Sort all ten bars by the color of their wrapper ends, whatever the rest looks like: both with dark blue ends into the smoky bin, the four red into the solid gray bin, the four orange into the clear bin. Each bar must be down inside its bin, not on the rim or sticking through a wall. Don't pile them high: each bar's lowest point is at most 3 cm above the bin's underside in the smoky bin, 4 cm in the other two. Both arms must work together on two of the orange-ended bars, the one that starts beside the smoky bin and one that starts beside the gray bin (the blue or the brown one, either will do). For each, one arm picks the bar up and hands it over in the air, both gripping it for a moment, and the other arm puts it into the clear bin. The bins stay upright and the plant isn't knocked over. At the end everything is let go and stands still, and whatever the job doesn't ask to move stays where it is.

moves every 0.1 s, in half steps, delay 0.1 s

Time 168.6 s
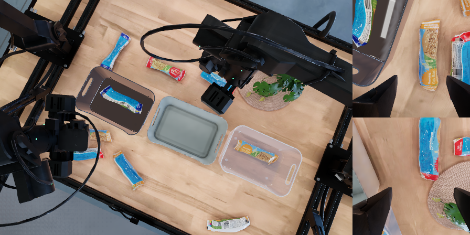C584 R535638287501600502564498577062 L438643258509599514494515401050

R490524524496502500500 L485502485497494499500
R493518518 L486502488
R495514515498502501500 L489502489499496498500
R496512510 L491500493
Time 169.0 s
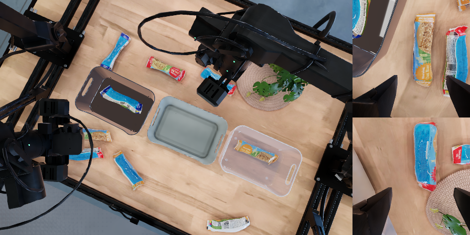C584 R533643292501600500565500576062 L435644256510599514497514401050

R496508510500502500500 L493500494
R497508508 L496500495
R496506506 L496502495500498500500
R497508508497502499500 L494500496
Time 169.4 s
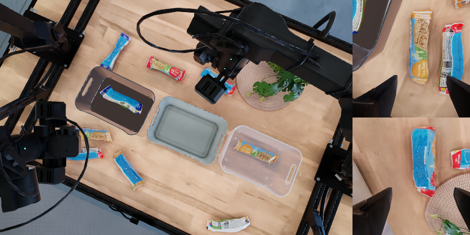C584 R533645293501600500566500575062 L433644254511598514499514401050

R497506508 L494500496
R498504505 L498500494500496500500
R499504503 L497502499
hold
